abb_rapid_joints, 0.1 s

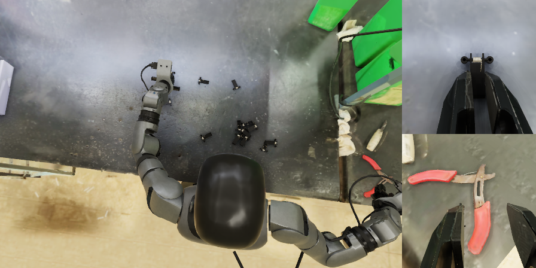R joints 19 -46 -61 14 40 53 16, 116 -536 45, 55 -52 -65, -69 -72 -1, 39. L joints -56 43 -22 37 -50 45 6, 447 236 10, 75 -1 -66, 0 -100 1, 12. Camera 34 57 813, 24 4 -97, 13 -99 0
T_ROB_R: MoveAbsJ [18.9,-46.0,-61.3,13.8,40.2,52.6,16.0], vmax, fine, tool0;
T_ROB_R: g_MoveTo 39.3;
T_ROB_L: MoveAbsJ [-56.2,43.2,-21.7,36.5,-49.5,45.2,6.1], vmax, fine, tool0;
T_ROB_L: g_MoveTo 12.3;

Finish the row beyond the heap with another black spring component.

T_ROB_R: g_MoveTo 40.2;
T_ROB_L: MoveAbsJ [-56.3,43.3,-21.7,36.4,-49.5,45.3,6.1], vmax, fine, tool0;
T_ROB_L: g_MoveTo 0.0;
